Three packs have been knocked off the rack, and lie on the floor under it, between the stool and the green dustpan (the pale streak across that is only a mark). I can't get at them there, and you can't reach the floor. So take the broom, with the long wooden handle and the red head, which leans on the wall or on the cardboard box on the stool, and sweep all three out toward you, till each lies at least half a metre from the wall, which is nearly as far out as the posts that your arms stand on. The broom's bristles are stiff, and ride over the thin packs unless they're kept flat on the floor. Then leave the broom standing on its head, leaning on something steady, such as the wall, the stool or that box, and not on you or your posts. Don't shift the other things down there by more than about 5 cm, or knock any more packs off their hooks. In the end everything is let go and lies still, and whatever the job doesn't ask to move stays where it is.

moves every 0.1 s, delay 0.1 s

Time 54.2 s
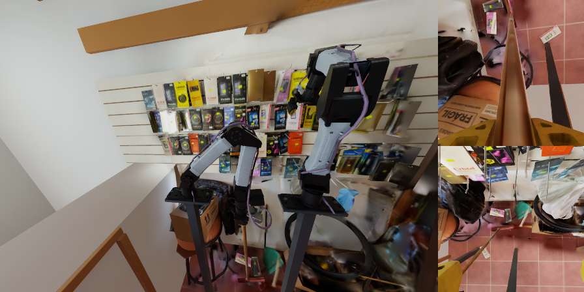C521 R602524412505587549599503484082 L519653370508598518473519406022

L496500549511508507490
L499501548510508507490
L501503547509508506490
L502504544508507505490
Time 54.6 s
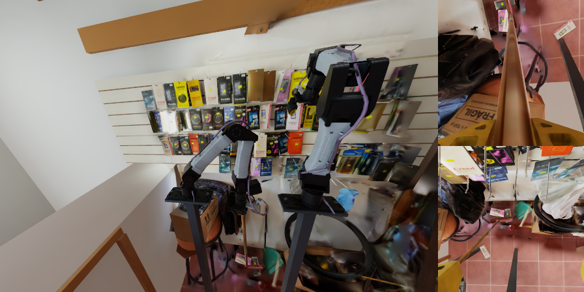C521 R602524412505587549599503484082 L522653385508597521469523408022

L502505544507507504490
L503506544506507504490
L504506541505507504490
L503508540504507504490
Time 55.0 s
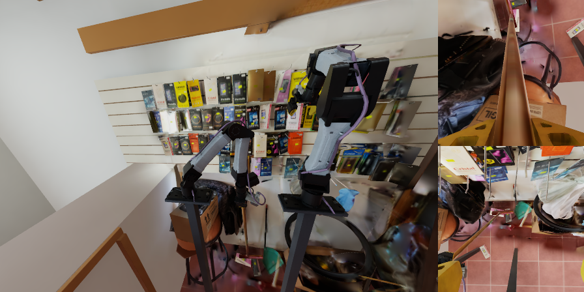C521 R602524412505587549599503484082 L524654399510597524466526410022

L502508535502507504490
L501508530501507504490
L500507518500506504490
L498507512500505504490
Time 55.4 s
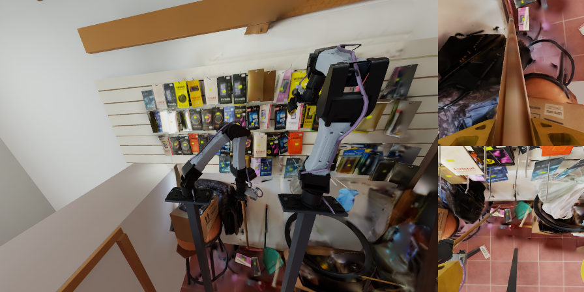C521 R602524412505587549599503484082 L526655411511596526463528412022

L497508510499504504490
L497508510499503504490
L497508511499503503490
L498506510500502503490
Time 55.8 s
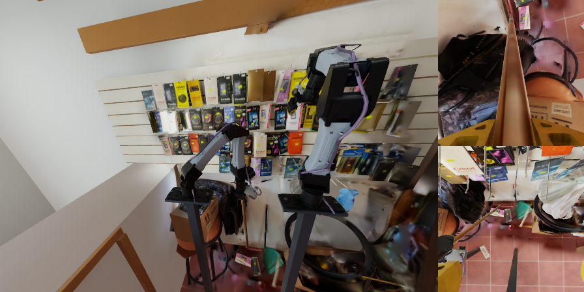C521 R602524412505587549599503484082 L526657414511596525459527413022

L499505509501502503490
L500504509501501503490
L500505510
L499505511
